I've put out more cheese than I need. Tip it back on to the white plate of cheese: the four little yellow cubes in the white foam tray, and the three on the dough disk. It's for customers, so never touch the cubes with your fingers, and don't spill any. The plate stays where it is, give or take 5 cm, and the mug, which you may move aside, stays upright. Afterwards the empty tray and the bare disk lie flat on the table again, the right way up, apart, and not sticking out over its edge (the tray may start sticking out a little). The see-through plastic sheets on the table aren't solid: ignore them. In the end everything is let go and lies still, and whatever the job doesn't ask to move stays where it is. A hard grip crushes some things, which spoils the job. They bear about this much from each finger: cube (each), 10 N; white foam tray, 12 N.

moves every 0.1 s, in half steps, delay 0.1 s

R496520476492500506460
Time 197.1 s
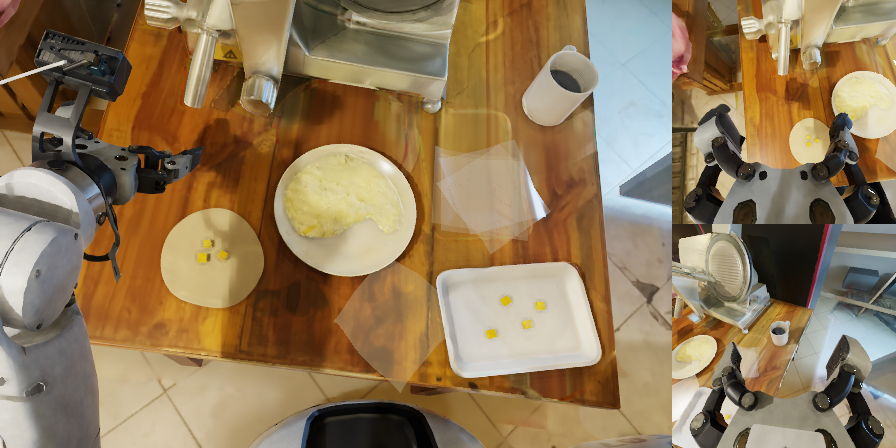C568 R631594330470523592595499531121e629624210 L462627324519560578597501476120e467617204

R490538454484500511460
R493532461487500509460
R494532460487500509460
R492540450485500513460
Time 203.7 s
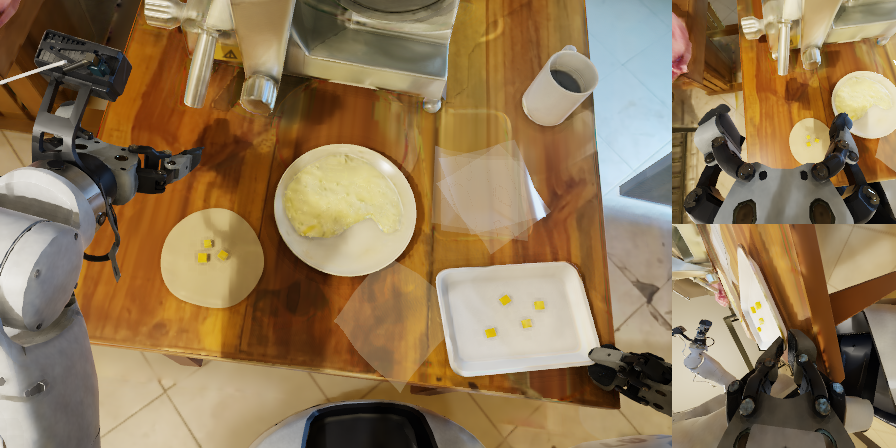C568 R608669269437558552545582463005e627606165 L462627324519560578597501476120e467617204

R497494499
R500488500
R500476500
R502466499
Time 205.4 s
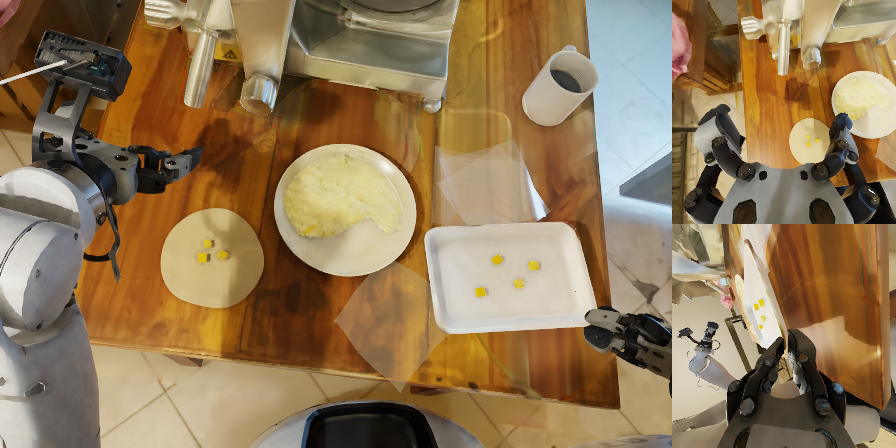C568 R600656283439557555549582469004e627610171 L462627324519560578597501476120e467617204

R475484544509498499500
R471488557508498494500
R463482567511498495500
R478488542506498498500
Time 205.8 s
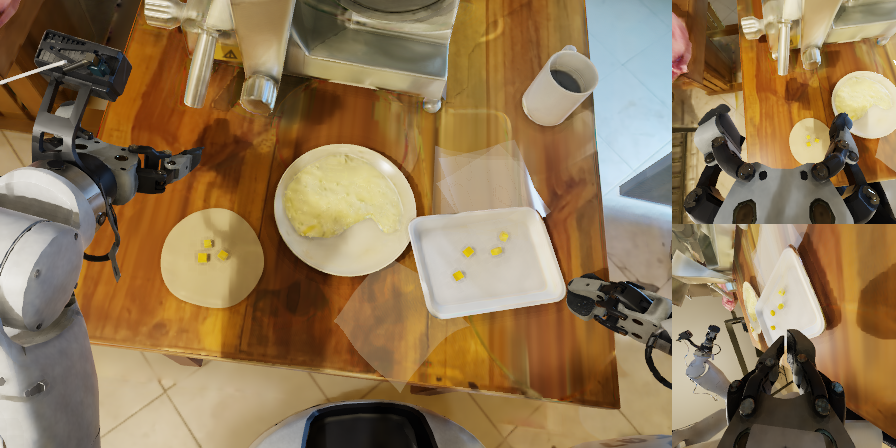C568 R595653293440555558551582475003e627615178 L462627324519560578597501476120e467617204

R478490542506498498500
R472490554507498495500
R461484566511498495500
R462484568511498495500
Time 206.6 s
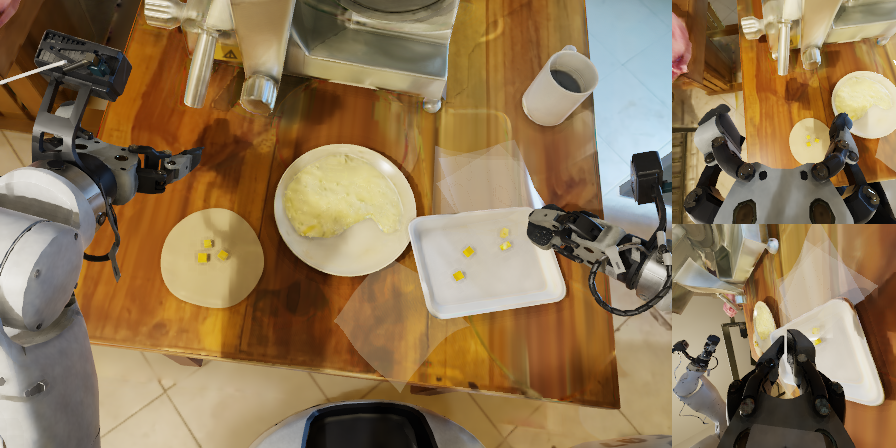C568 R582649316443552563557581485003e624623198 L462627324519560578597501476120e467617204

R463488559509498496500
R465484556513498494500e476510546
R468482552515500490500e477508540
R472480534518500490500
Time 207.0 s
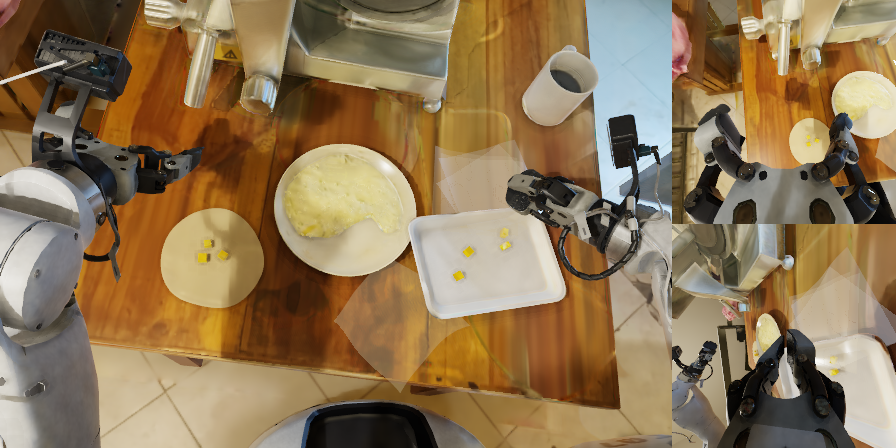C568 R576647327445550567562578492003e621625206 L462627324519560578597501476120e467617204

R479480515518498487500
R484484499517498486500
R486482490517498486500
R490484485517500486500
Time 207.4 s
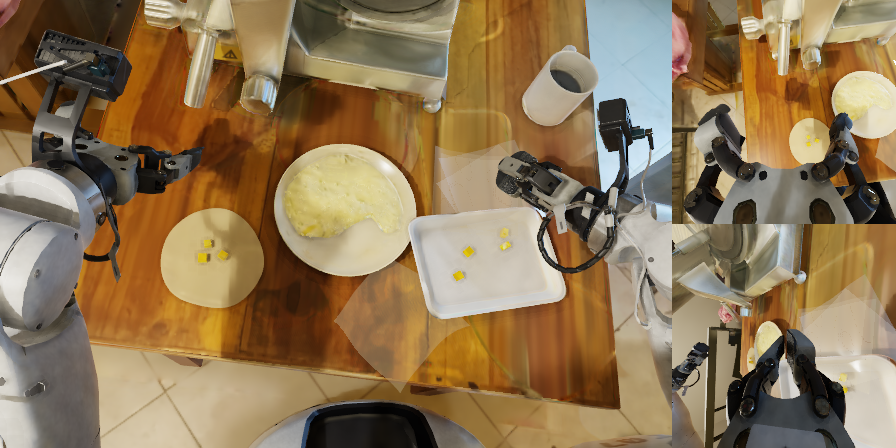C568 R573643329449546573569573502003e620625206 L462627324519560578597501476120e467617204

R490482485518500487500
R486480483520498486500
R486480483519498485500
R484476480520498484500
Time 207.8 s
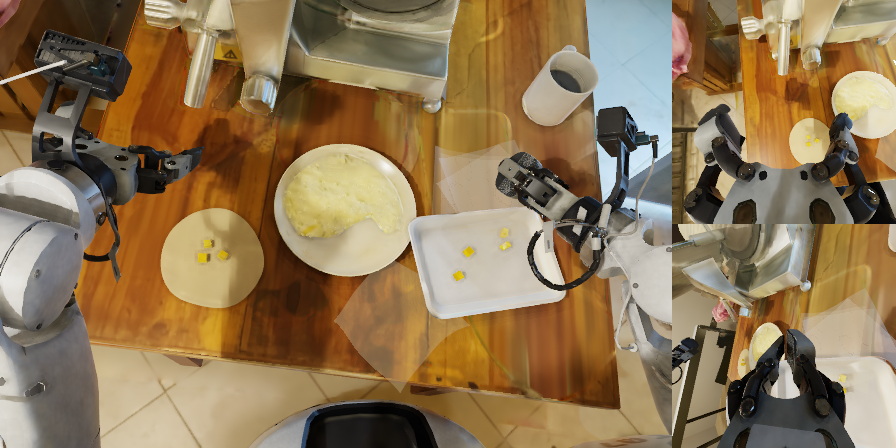C568 R571639326454541579576564511003e621624201 L462627324519560578597501476120e467617204

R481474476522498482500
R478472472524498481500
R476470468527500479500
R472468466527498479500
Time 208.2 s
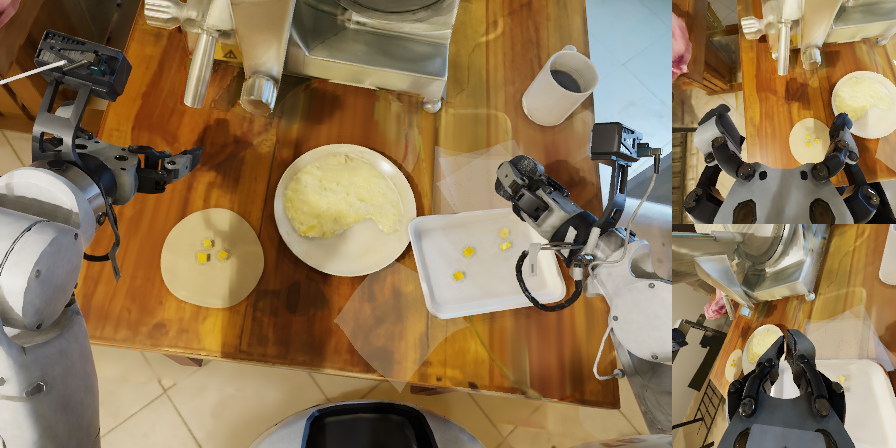C568 R568633322460532586584549521003e623623196 L462627324519560578597501476120e467617204

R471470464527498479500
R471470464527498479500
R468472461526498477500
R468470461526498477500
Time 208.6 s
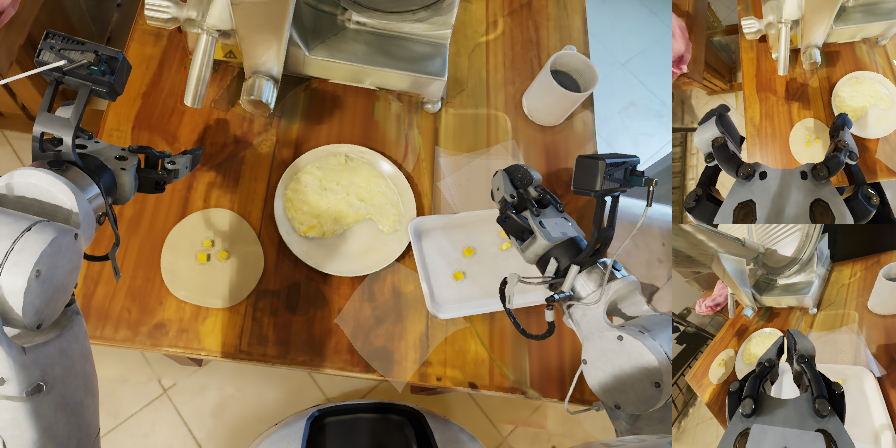C568 R563626316464520591591530529003e626621190 L462627324519560578597501476120e467617204

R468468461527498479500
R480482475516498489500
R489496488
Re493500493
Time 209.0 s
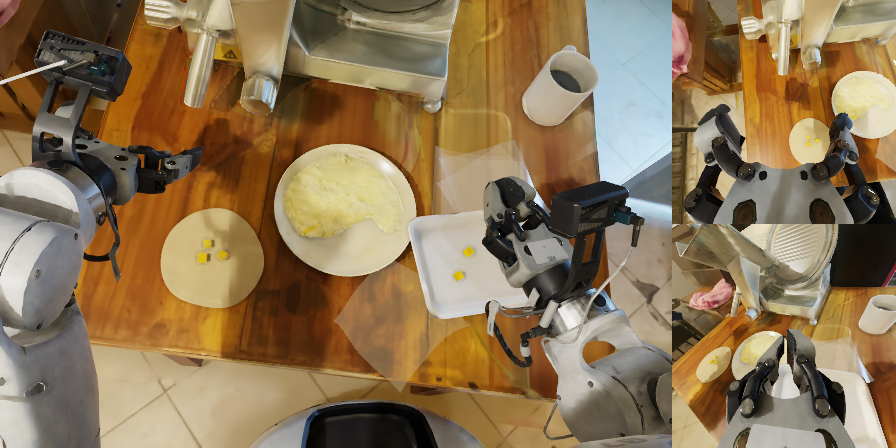C568 R559622311464513593593517533003e627620188 L462627324519560578597501476120e467617204

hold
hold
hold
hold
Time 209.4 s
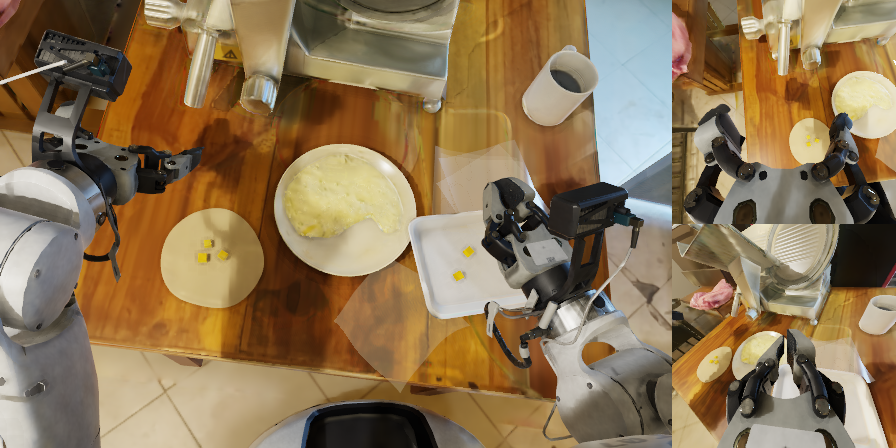C568 R558622311464513593593517533003e627619187 L462627324519560578597501476120e467617204

R518510490491500504514
R535520481481498508514
R550528470475496513509
R558532467473496514500
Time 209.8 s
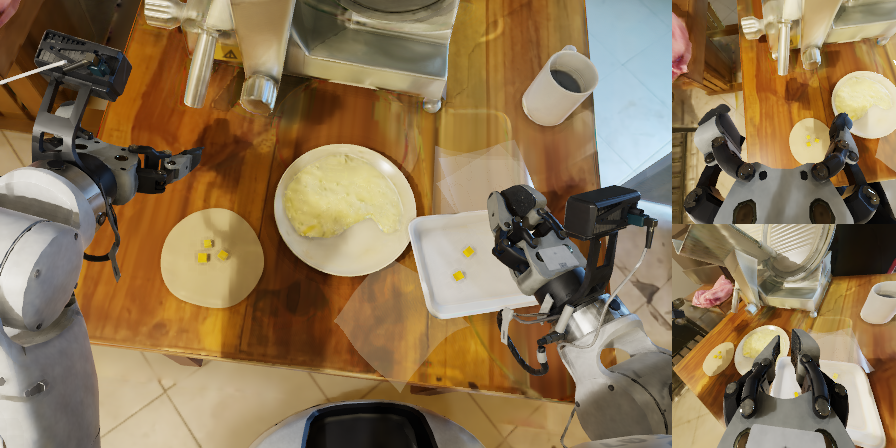C568 R564626307462521590591527532015e630617184 L462627324519560578597501476120e467617204

R543522478481498508500
R543522478481496508500
R549526469475494513500
R543522478481498508500
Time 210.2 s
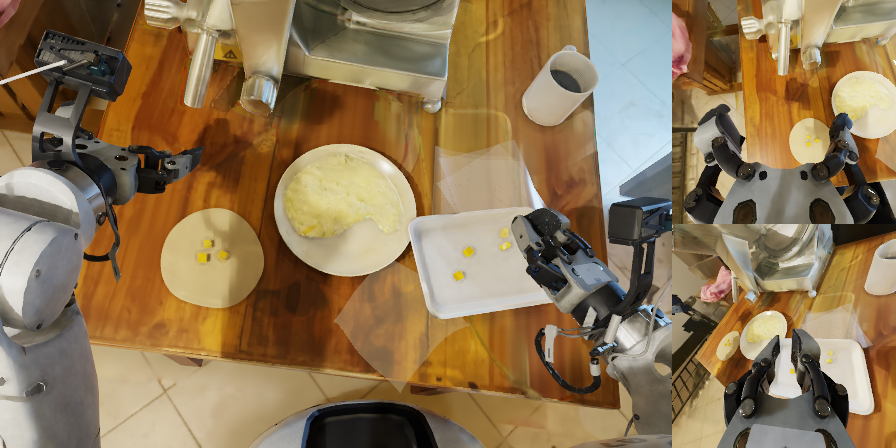C568 R573631302456532584587540530015e636612178 L462627324519560578597501476120e467617204

R543522478481498508500
R550528470475496513500
R543522478481498508500
R543522478481498508500
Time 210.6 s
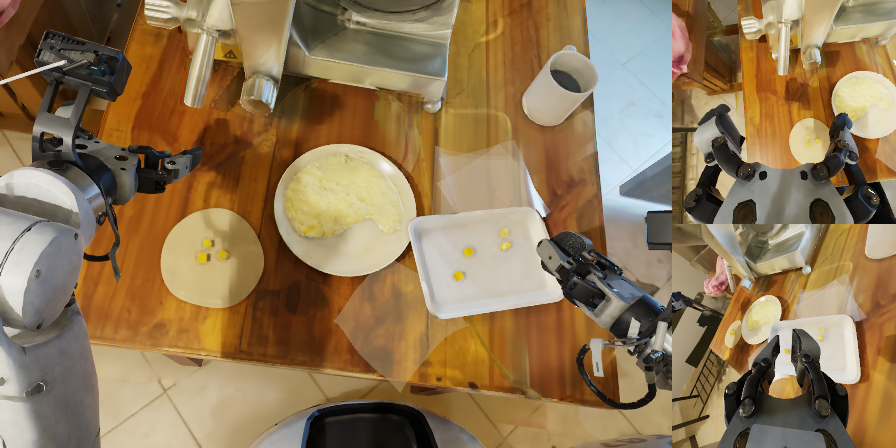C568 R581636297452541578583550525015e641607174 L462627324519560578597501476120e467617204

R550528470475494513500
R544524479482498505500
R546526478482498505500
R549530469473496514500
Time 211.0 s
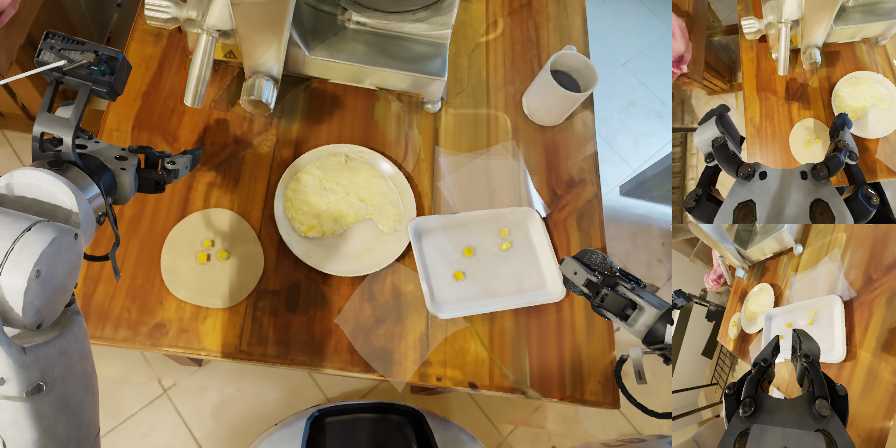C568 R588640292446547570577560519015e645603172 L462627324519560578597501476120e467617204

R547526480480498506500
R545526481482498505500
R541526474480496509500e508492497
R546526478481498508500e506494498
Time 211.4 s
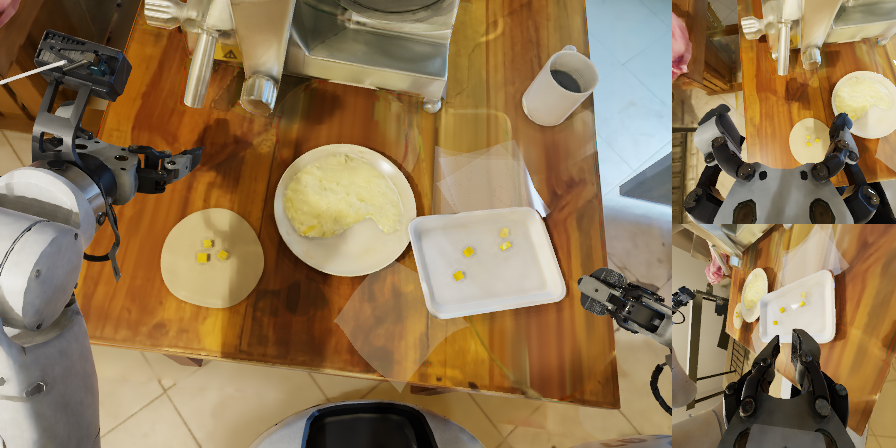C568 R597645286440554560572568511015e648601172 L462627324519560578597501476120e467617204

R528514491489500505500
R523514491491500504500
R521514488491498504500
R524514488491498504500
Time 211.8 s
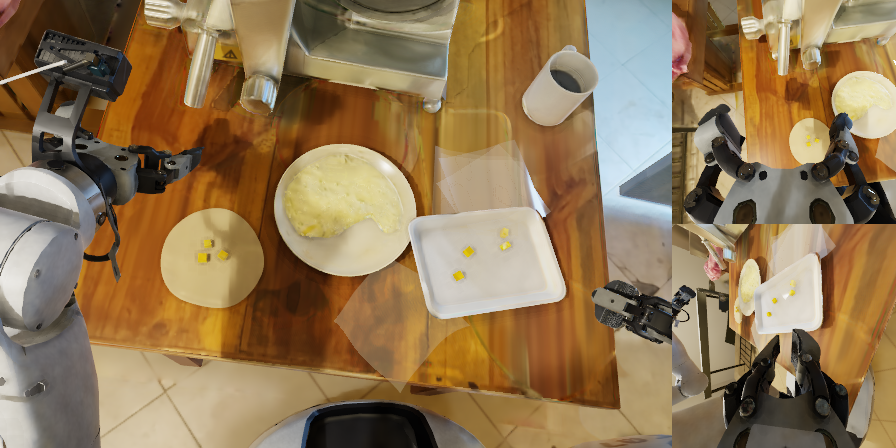C568 R601648284437555555569572506015e649600172 L462627324519560578597501476120e467617204

R519512489492498503500
R517510493492500503500
R514510493492500503500
R514510493494500502500
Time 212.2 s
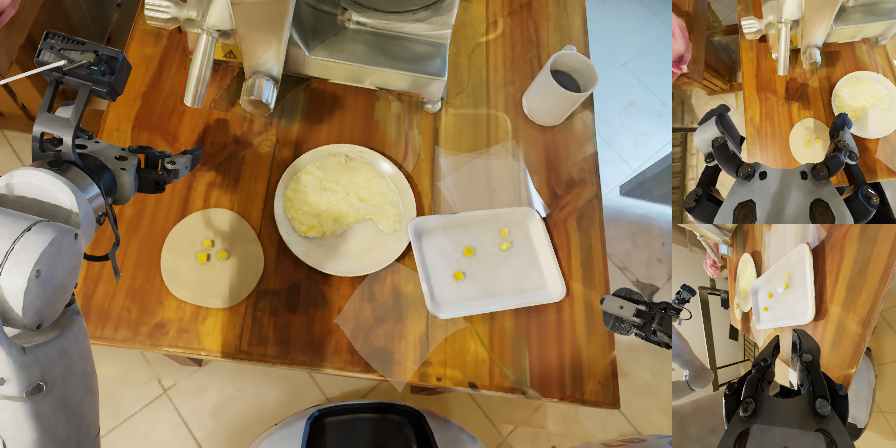C568 R604649282435557551567574503015e650599173 L462627324519560578597501476120e467617204

R515508494494500502500
R511506495
R508504497
R503504498
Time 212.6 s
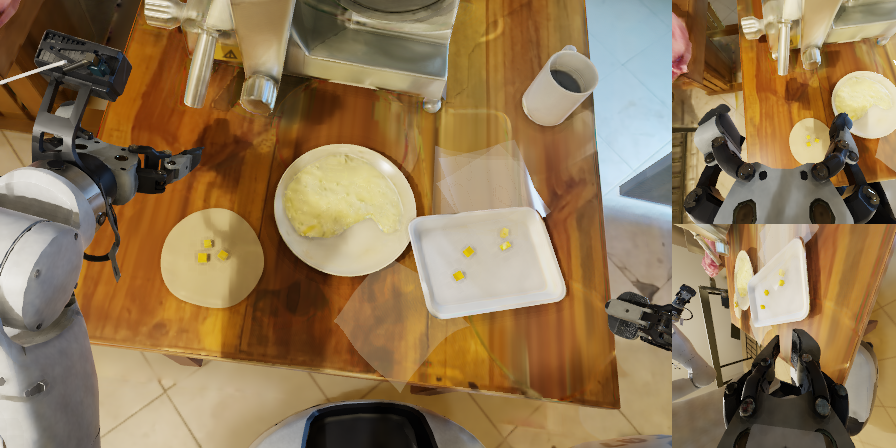C568 R606650281435557550567575501015e651599173 L462627324519560578597501476120e467617204

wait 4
R499512503493504507500
R497520509487508514500
R496530515481512518500
R494534519479514522500
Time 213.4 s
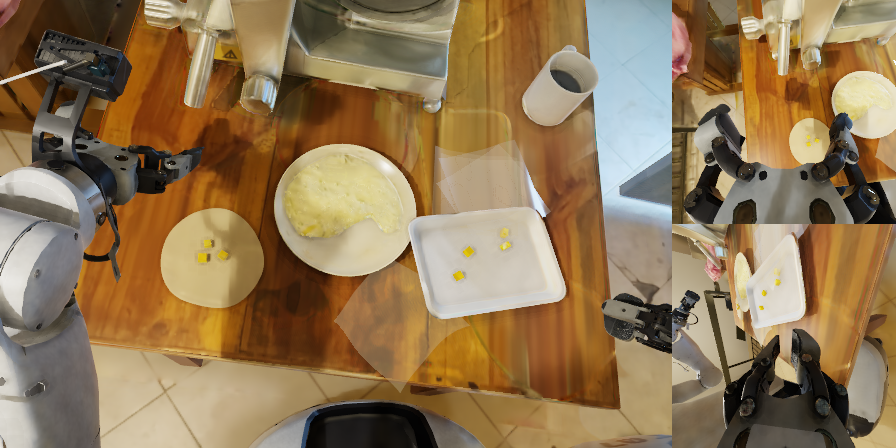C568 R606654282433556548560579491015e650601175 L462627324519560578597501476120e467617204

R494536519479514522500
R494536519479514522500
R492534520480514521500
R488534521482512520500
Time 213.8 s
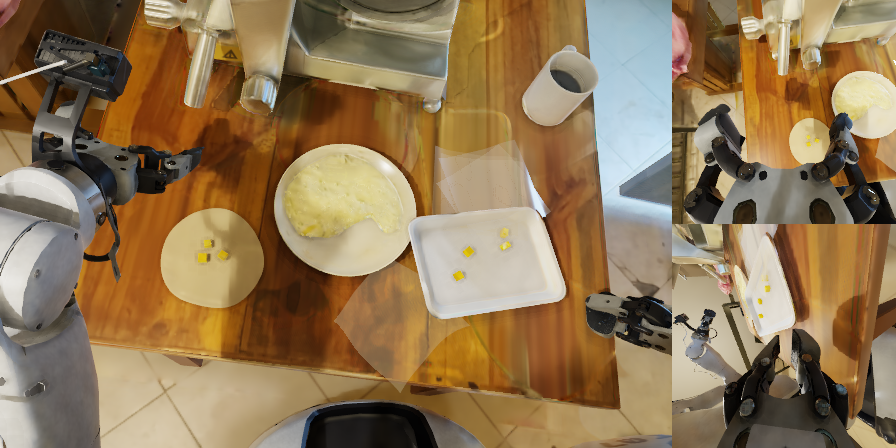C568 R605662286429553547546585473015e648607180 L462627324519560578597501476120e467617204

R482528520489508512500
R481520518495504506500
R484514516496502505500
R486512515
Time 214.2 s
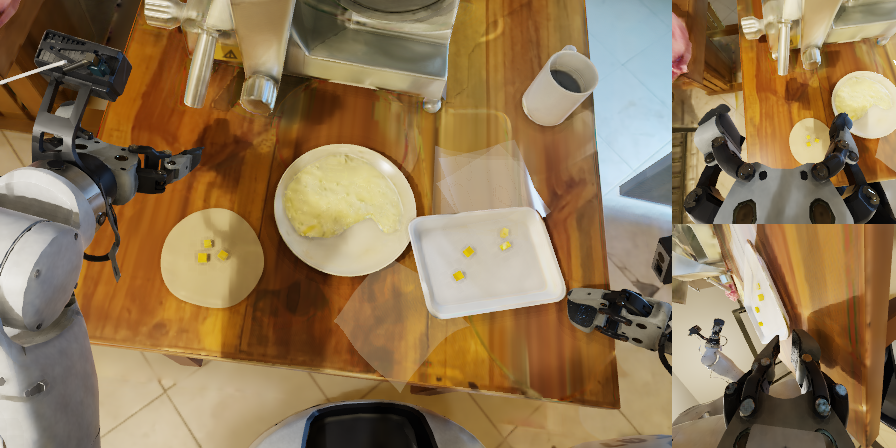C568 R602666288427551546539586467015e646610184 L462627324519560578597501476120e467617204

R486508512
R487506509
R490508510
R490508510
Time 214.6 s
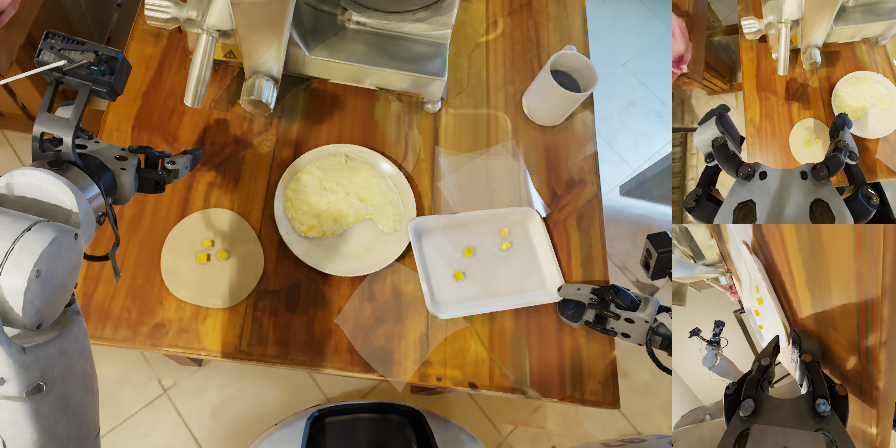C568 R599668290427551546539586466015e645612186 L462627324519560578597501476120e467617204

R490506510
R492502506
R497502502
hold
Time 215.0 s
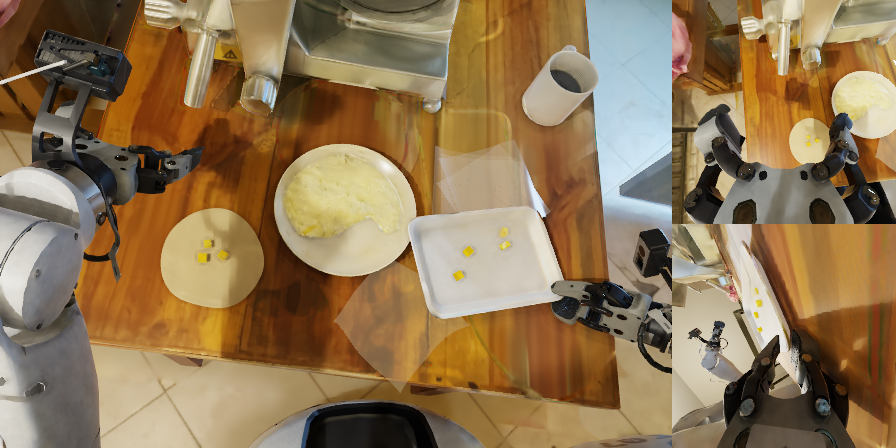C568 R598668291427550546538586466015e644613187 L462627324519560578597501476120e467617204

hold
R498502501500502500490
R498502501500502500490
R500500500500500500495
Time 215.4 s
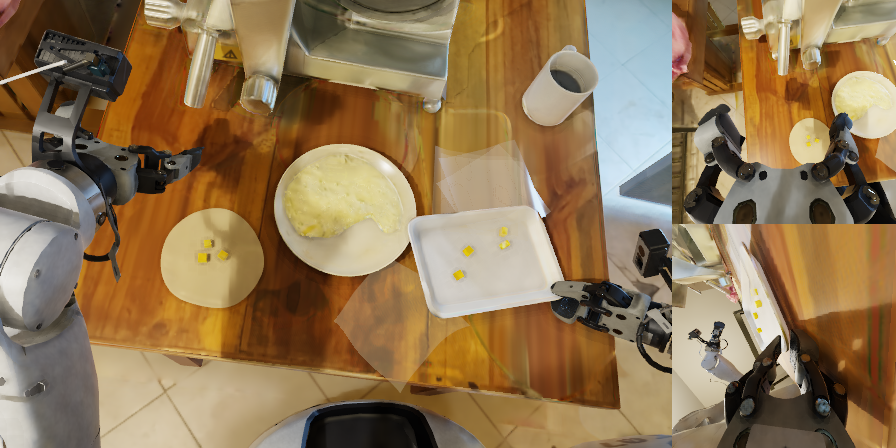C568 R598669291427550547538586466005e644613187 L462627324519560578597501476120e467617204

hold
hold
hold
hold
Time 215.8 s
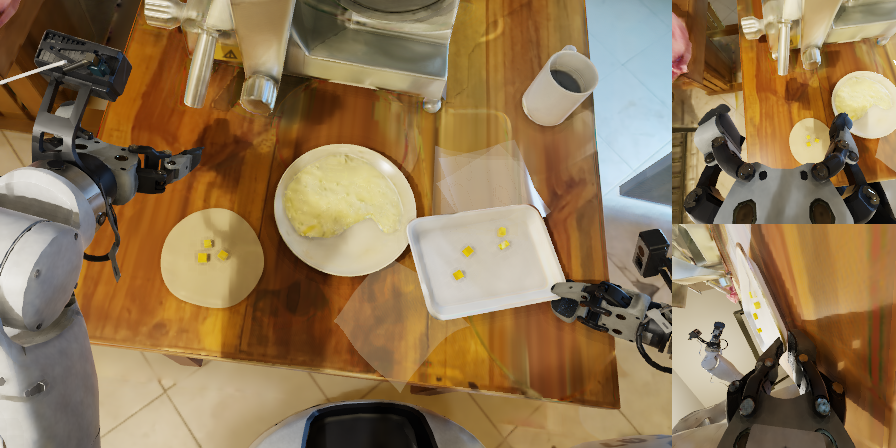C568 R598669291427551547538586466005e644613187 L462627324519560578597501476120e467617204

hold
R500496500
R500490500
R500476500
R500466500
R501454502
R501448502
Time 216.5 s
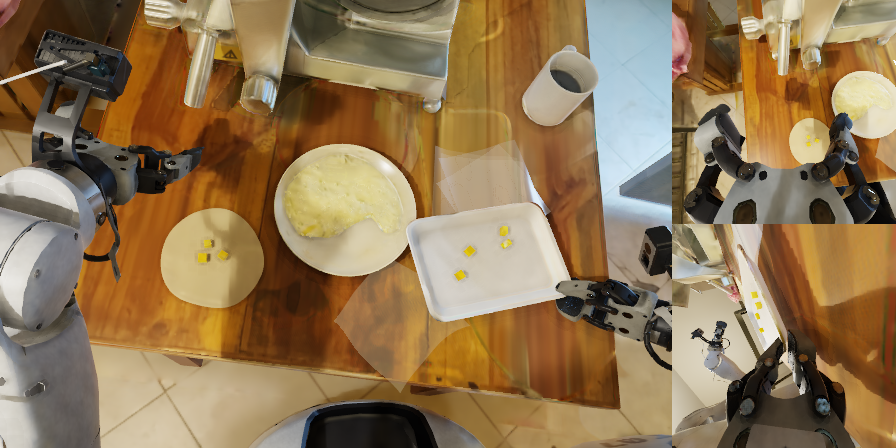C568 R598663291427551546538586465004e645612186 L462627324519560578597501476120e467617204

R499466503
R498488501
hold
hold
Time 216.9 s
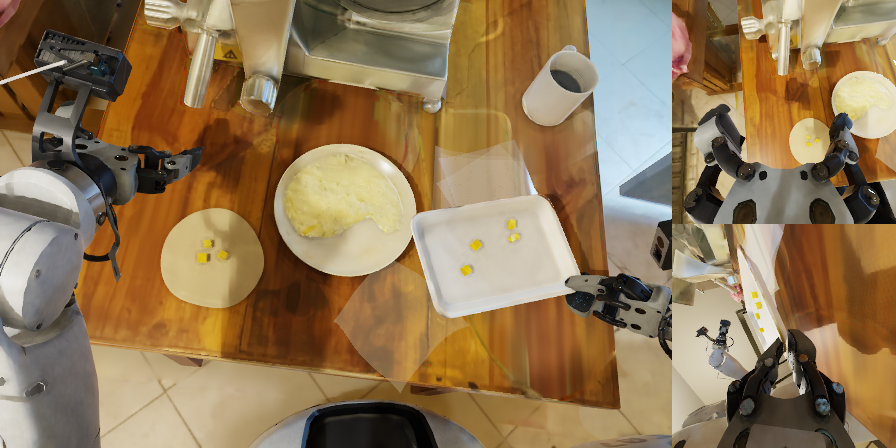C568 R598659291427551546538586466004e645612186 L462627324519560578597501476120e467617204

R489492520505502497500
R478486539508504494500
R464478557512504492500
R461478563513504491500
R470480545511502495500
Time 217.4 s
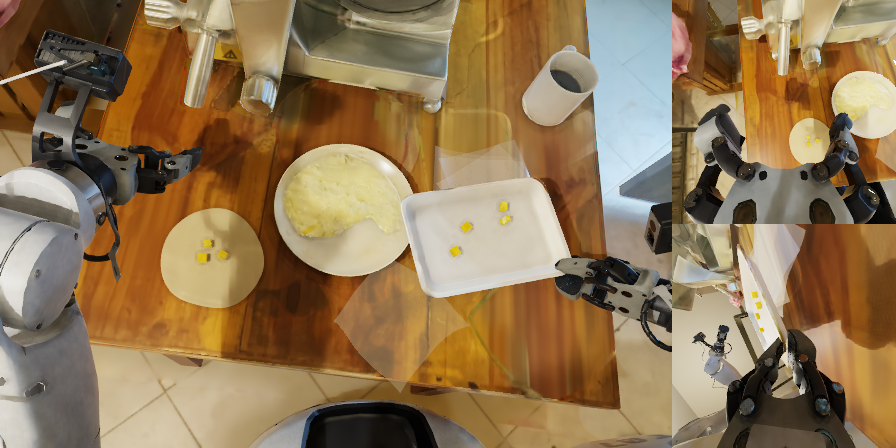C568 R593657300432552552543585470004e644614190 L462627324519560578597501476120e467617204

R470482545511502495500
R465482556513504491500
R469482543510502493500
R467480544510502493500
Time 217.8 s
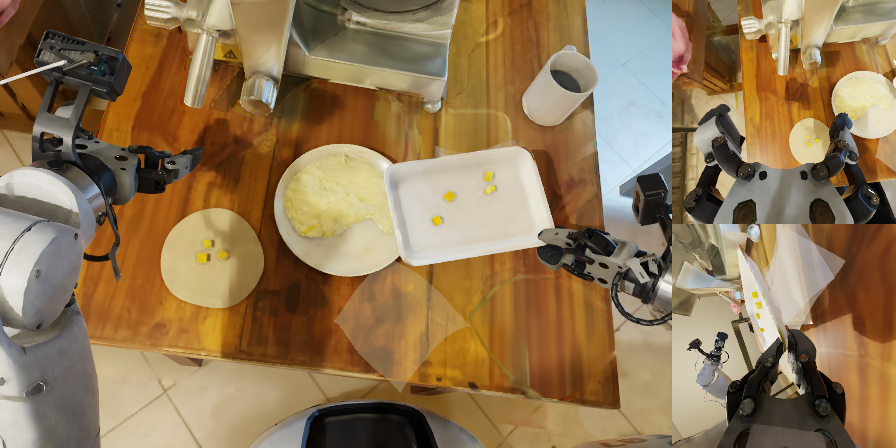C568 R587654309436552556547585475004e641618196 L462627324519560578597501476120e467617204

R464480554512504492500
R469480543509502496500
R469484543511502495500
R464484554513506491500
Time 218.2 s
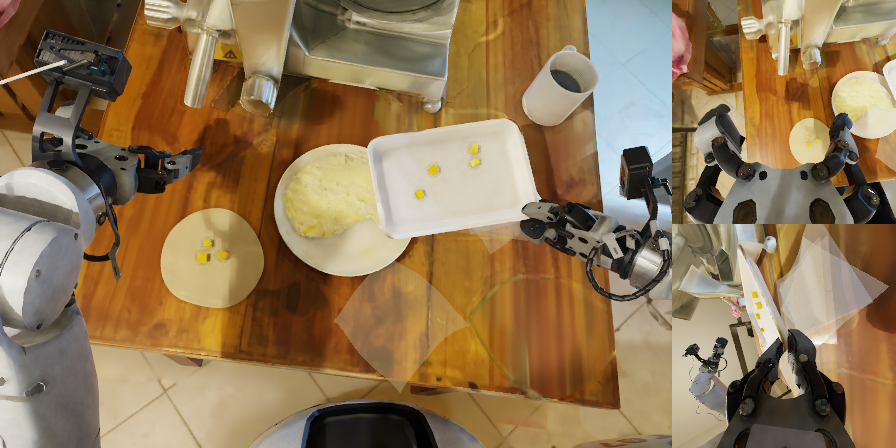C568 R582652318440552561551584479004e638620202 L462627324519560578597501476120e467617204

R468484542508504494500
R471482535510502493500
R472482541512502489500
R468478532516502489500
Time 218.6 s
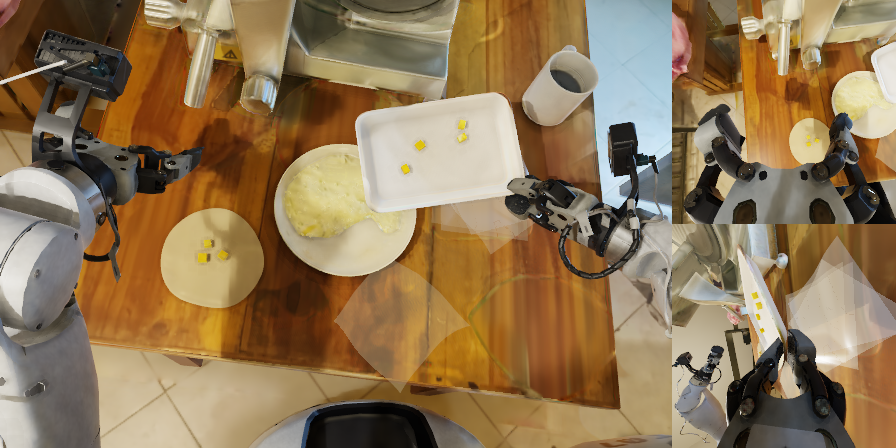C568 R576649326445551566556581484004e634622207 L462627324519560578597501476120e467617204

R476476521518502487500e482506510
R479478505518500487500
R483476497518500487500
R488478489517498486500
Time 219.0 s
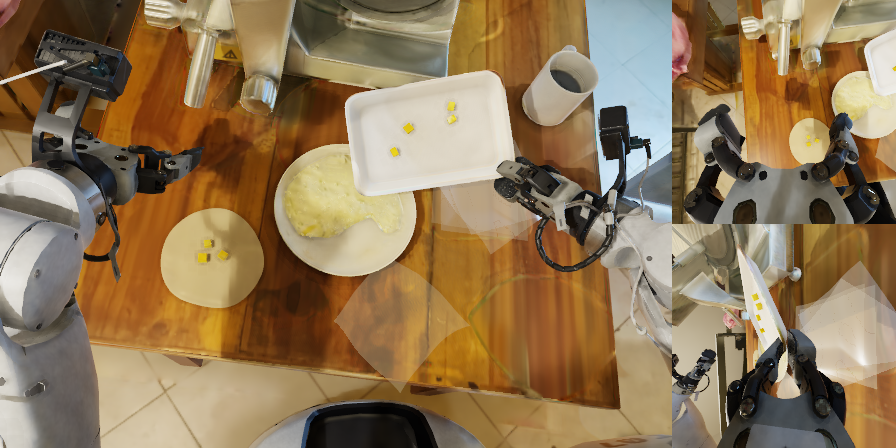C568 R573644328451547574564577493004e632623208 L462627324519560578597501476120e467617204

R488478486517498486500
R486478487517500486500
R485480486517500486500
R484478484519498485500
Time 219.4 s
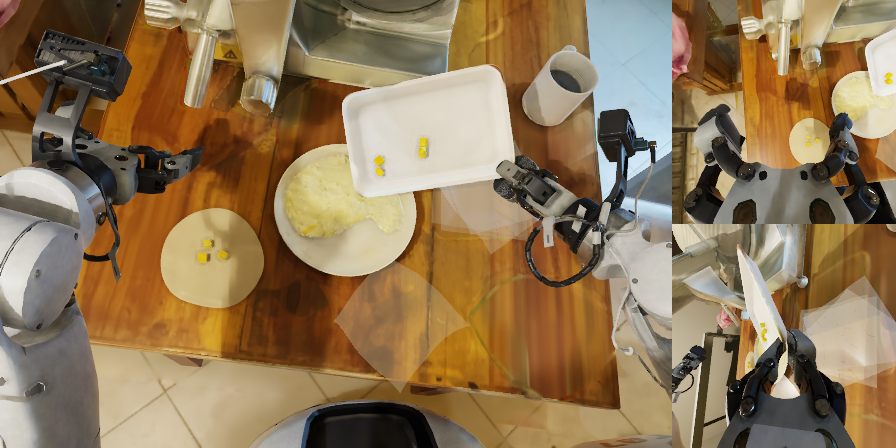C568 R571640326456543579572570502004e634622206 L462627324519560578597501476120e467617204

R486476483520498484500
R481474479522498482500
R480472478522498482500
R476472475522498482500
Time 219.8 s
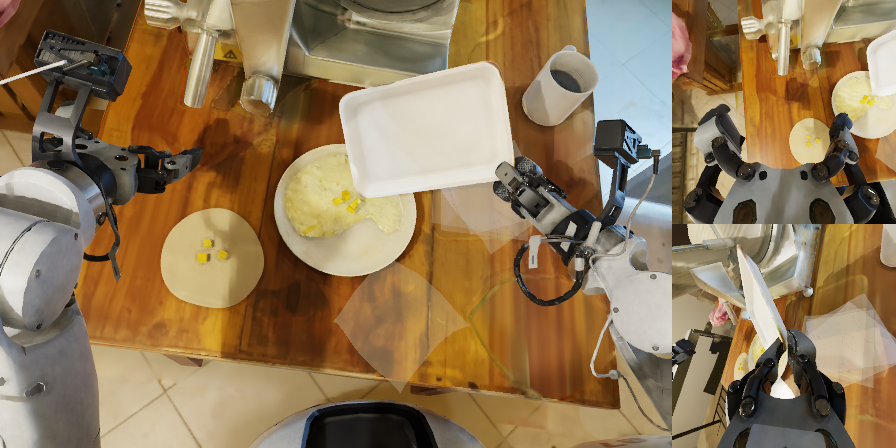C568 R568635323460536585580559513004e635621203 L462627324519560578597501476120e467617204

R476472473524500481500
R472474471522500480500
R471474469522498480500
R471470469525498480500
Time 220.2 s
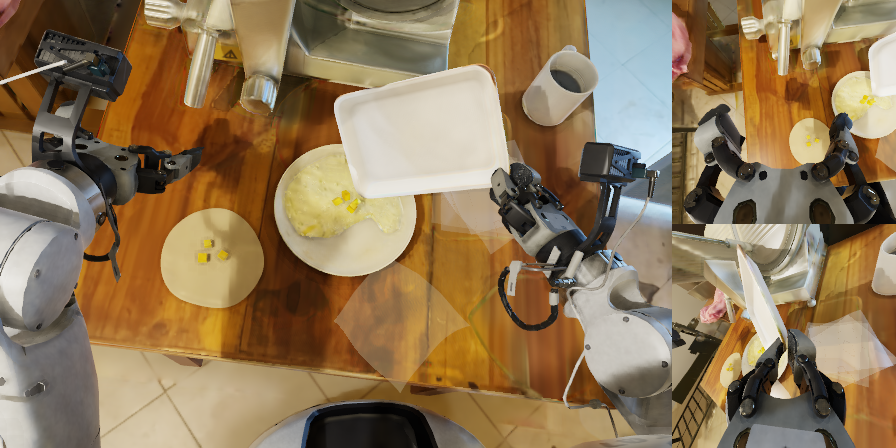C568 R564629318465526590588543521004e637620201 L462627324519560578597501476120e467617204

R473472468525498480500
R470472467524498481500
R470472467522498480500e496500491
R478482479514498488500
